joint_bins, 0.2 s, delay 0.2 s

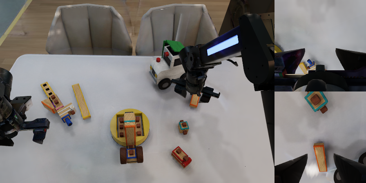R joints 5 139 92 -31 13 40, 463 -238 83, 15 -19 -97, 58 81 -7, 51. L joints 7 104 56 -40 0 12, 295 304 177, 1 0 -100, 3 100 0, 77. Camera 5 27 702, 64 -7 -76, -11 -99 0

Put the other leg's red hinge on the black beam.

118 153 174 100 115 113 174 128 128 128 128 128 128 236
